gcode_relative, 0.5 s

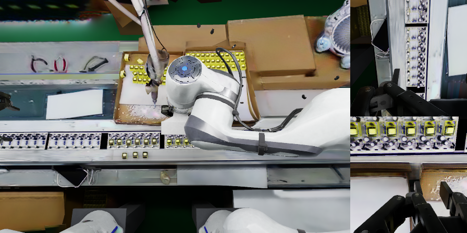R 404 -71 67, 1 0 -100, 1 100 0, 31. L 338 433 201, 0 0 -100, 100 0 0, 88. Camera 191 -54 762, 29 1 -96, 0 -100 -1

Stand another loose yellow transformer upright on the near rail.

T1 G91 G1 X49.8 Y-33.8 Z0.3
T2 G91 G1 X0.0 Y0.0 Z0.0 A0.0 B0.0 C0.0 S88.4
